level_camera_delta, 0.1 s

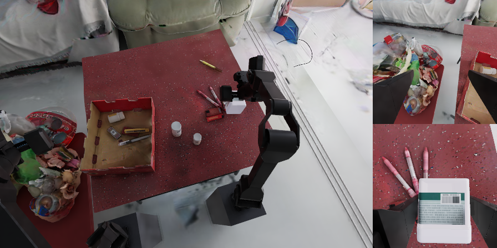R 211 740 485, -18 93 33, 98 16 9, 64. L -471 516 189, -43 65 62, 86 8 51, 86. Camera 802, -1 90 44, 100 1 0

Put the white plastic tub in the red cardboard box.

R500492500500500500490 L500500500
